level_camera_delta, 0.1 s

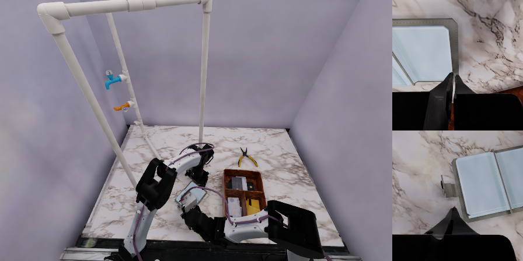R -38 800 270, -55 50 67, 77 -1 64, 0. L 37 811 400, -1 100 0, 64 1 77, 0. Camera 834, 1 71 71, 100 -1 0

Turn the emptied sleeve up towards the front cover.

R500503500500499500500 L497508498499500501500
